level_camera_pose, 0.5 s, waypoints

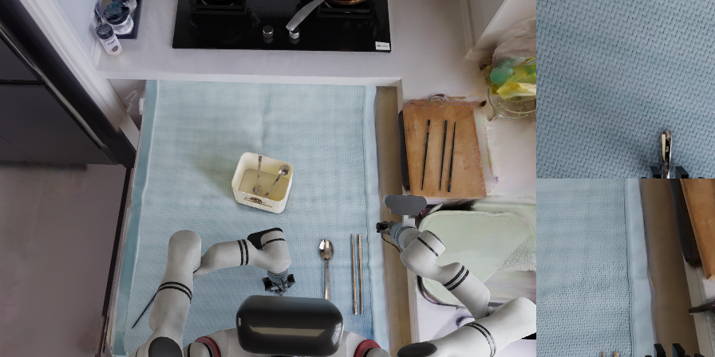R 322 1242 323, 2 91 41, 100 0 -3, 12. L 15 1367 162, 4 98 -17, 97 0 24, 19. Camera 1385, -1 94 35, 100 1 0
R580811331502591541600500497012 L504842291504598483597500524019

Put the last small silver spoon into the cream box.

R580811331502591541600500496011 L504843291504599483597500524008
